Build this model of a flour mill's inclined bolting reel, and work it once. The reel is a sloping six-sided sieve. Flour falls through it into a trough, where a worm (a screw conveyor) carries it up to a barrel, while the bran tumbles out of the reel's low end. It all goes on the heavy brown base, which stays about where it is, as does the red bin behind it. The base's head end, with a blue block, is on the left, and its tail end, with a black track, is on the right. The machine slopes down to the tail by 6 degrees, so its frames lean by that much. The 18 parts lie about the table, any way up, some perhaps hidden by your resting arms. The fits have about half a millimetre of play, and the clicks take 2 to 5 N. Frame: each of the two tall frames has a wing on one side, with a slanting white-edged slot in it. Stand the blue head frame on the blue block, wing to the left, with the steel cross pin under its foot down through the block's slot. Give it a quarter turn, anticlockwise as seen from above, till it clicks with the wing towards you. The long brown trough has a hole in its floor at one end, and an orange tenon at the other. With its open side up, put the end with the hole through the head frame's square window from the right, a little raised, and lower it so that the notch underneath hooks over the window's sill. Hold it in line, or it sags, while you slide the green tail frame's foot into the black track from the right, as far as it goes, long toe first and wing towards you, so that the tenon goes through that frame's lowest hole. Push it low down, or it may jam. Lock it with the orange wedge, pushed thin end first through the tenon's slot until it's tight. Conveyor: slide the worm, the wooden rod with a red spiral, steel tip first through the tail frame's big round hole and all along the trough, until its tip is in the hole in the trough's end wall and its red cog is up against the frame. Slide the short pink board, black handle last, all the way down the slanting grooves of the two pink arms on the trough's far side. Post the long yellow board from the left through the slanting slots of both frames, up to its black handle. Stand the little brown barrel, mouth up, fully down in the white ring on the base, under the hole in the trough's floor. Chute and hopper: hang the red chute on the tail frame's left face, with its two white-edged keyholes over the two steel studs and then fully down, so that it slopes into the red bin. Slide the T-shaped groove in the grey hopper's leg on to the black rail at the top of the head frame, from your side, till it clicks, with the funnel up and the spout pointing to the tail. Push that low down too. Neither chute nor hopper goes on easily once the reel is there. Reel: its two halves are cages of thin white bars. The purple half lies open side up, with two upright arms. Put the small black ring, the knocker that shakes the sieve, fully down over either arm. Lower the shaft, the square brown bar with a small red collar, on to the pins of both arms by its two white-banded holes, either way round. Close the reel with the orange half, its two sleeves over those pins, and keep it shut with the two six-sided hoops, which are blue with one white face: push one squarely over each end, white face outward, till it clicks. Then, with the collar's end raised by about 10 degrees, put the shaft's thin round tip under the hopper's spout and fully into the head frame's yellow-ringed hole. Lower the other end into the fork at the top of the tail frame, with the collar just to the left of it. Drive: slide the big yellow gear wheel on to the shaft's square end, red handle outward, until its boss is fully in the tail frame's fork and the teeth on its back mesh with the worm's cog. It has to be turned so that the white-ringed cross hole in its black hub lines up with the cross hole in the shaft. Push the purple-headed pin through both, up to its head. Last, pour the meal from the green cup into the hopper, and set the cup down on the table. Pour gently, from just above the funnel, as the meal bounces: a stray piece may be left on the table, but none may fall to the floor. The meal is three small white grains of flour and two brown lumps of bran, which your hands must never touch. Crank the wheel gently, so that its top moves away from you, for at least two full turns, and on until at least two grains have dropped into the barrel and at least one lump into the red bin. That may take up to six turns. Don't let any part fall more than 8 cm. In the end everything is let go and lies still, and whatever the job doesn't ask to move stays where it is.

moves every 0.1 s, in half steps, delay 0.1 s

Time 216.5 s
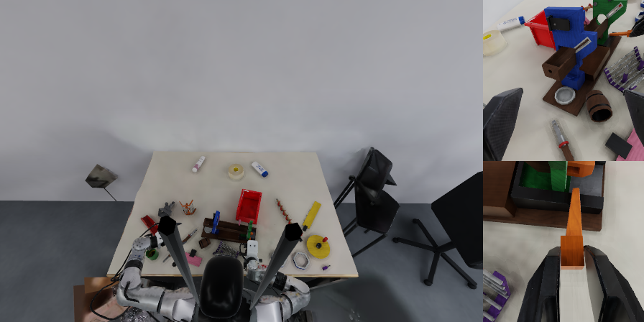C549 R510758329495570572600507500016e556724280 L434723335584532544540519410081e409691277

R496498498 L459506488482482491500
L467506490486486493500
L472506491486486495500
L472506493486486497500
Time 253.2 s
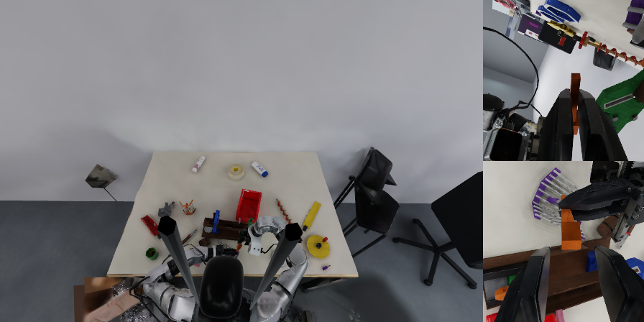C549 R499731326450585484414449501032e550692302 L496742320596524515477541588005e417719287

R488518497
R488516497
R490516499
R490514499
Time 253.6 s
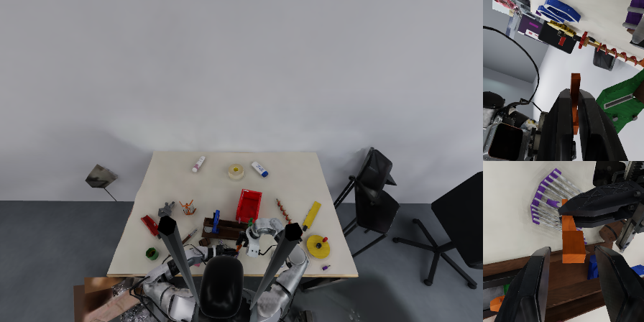C549 R498734326450585485414449501032e550694302 L496742320596524515477541588005e417719287

R490514499
R492512498
R494508500
R496502500
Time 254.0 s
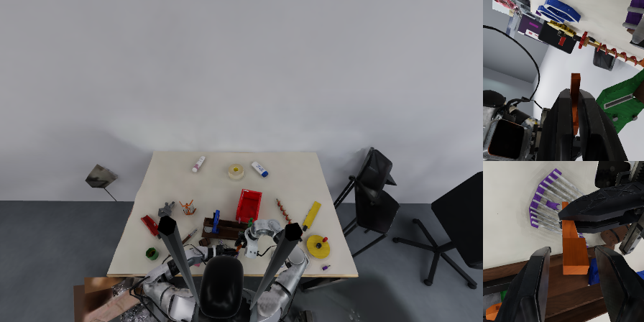C549 R496736325450585485414449501032e549695303 L496742320596524515477541588005e417719287

R498500500502500498468
R498500500502500498468
R500498502502500500481
R500500502502500500485
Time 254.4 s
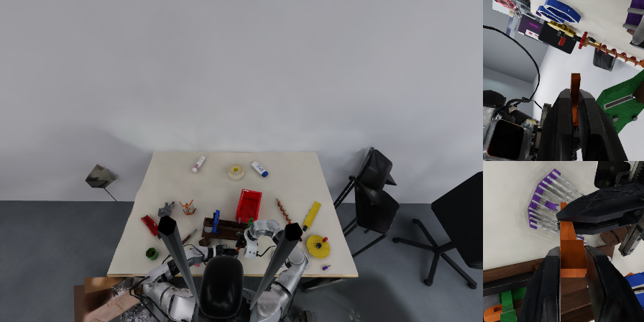C549 R496736325450585485414449501015e549695303 L496742320596524515477541588005e417719287

R500498502502500500486
R500500502500500500486
R500500502
R500500500
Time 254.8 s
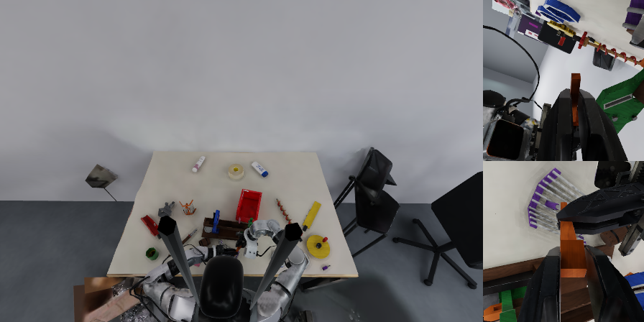C549 R496736325450585485414449501015e549695303 L496742320596524515476541588005e417719287

hold
hold
L500500500500500500514
L500500500500500500510
L500500502500500500507
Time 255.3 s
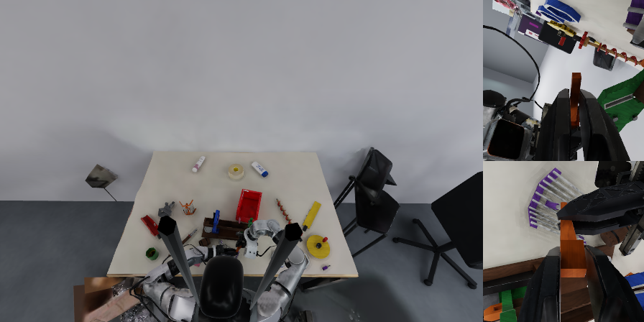C549 R496736325450585485414450501015e549695303 L497742320596523514477541588015e417719287

hold
hold
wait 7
L478496497
L458490492
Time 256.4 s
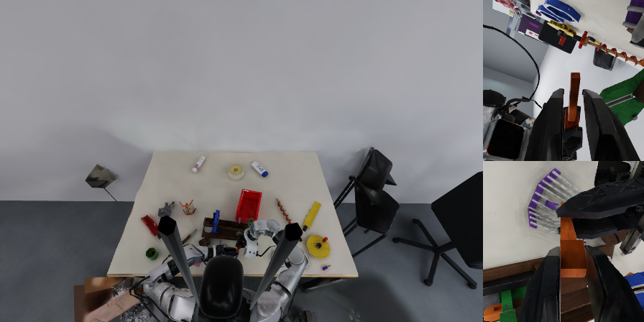C549 R496736325450585485414449501015e549695302 L496742321596524515476541588015e416718286

R493504484488506507490 L445484491496500498500
R486510467477514515490 L452476492496498494500
R482512455469520522490 L468470504484490491540
R480510453469522522490 L483464513471484487540e488466497
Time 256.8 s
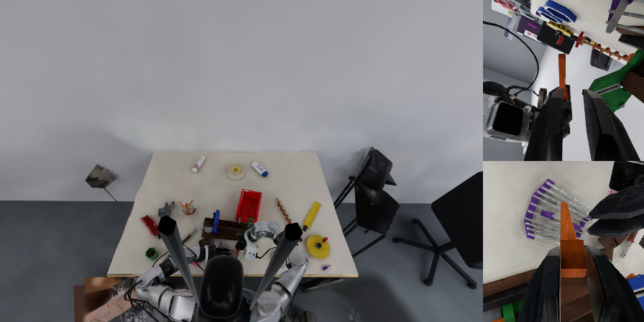C549 R495738321443580480418444513015e551697301 L487739320596524516474544586028e412712283

R478502459469522522490 L493462516463478484540e492470500
R478498463469522524490 L491466516461474486534
R480494471471526524490 L491470514459472486522
R483492475471526524490 L489466519463472486509
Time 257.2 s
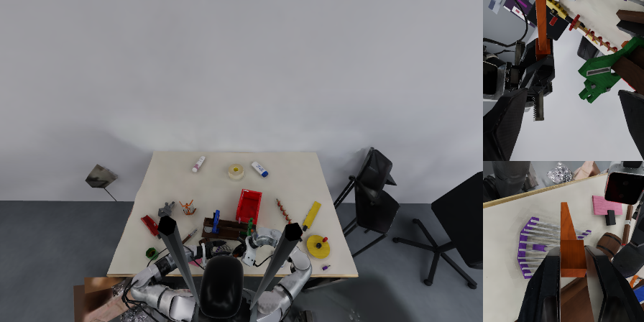C549 R491738315429567477430438535015e555699297 L485733323595520526467563571080e411707282

R483488481473528521490 L489466519463470484500
R483486487473528523490 L489468519465470484500
R488484495475532521490 L487468521467468482500
R488482499477532523490 L487466521469468482500
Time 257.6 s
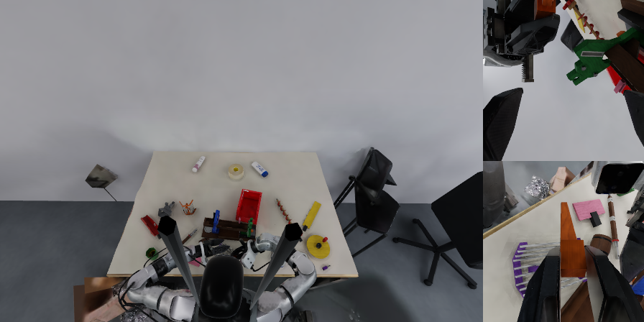C549 R489736314418554482447437556015e559700293 L483727327591518538463578550081e410704280

R492478506479532521490 L485468521469466480500
R493476512479534523490 L483468521469466480500
R497472520481534523490 L481470521471466479500
R499470526485536523490 L481470521471468477500
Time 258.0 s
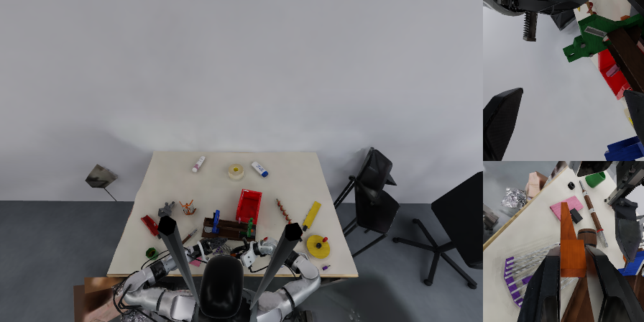C549 R489732316409541495468439573015e562700289 L481722330584516552465589528081e409700278

R506466534487536523490 L479474519471470475500
R510464538489538523490e513502475 L477476519471470475500
R514460543491538524490e513502477 L473478517471470475500
R518454547495538524490 L473478515473470473500
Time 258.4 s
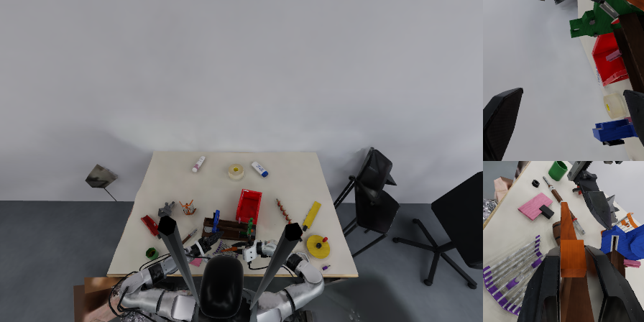C549 R491727323406530514495443582016e564699285 L478717333576515563476597507081e408696276

R523450553499538522490 L471480516473472471500e499476486
R527454551497538522490 L471482516473474471500
R533460550497538522490 L467482514472478469500
R537462550497540520490 L467482514472480469500
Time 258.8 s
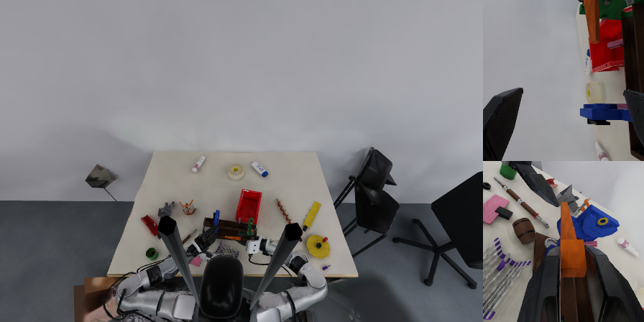C549 R495719333409518537521445580016e565698282 L473714335568514572492599488081e409689275

R543468548497540518490 L465486512470482467500
R544472546497542518490 L463486512470482465500
R548480544497542516490 L456494510468484464500
R550482541497542514490 L452500510466484462500
